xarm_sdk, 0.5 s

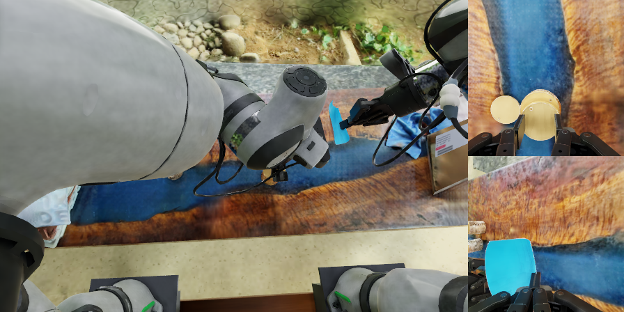R 409 -280 172, 4 60 -80, 3 -80 -60, 0. L 333 -98 82, -1 -1 -100, -100 -3 1, 40. Camera 82 18 720, 42 -1 -91, -5 -100 -1
right.set_servo_cartesian([408.6, -279.8, 171.6, -143.1, -2.6, 0.1])
right.set_gripper_position(2)
left.set_servo_cartesian([333.1, -97.8, 81.7, 179.7, -0.3, -88.6])
left.set_gripper_position(377)

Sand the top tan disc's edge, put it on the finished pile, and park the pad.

right.set_servo_cartesian([408.6, -279.8, 171.6, -143.0, -2.5, 0.2])
right.set_gripper_position(0)
left.set_servo_cartesian([332.0, -96.7, 79.7, 179.7, -0.2, -88.0])
left.set_gripper_position(630)
